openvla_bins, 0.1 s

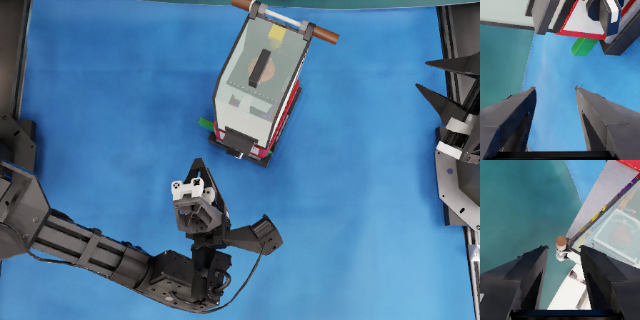R 244 -106 541, -53 -45 72, -33 89 31, 24. L -61 15 696, -4 -85 53, 25 50 83, 29. Camera 790, 1 -22 -97

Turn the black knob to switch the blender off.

128 128 128 128 128 128 94 131 130 132 124 129 125 112
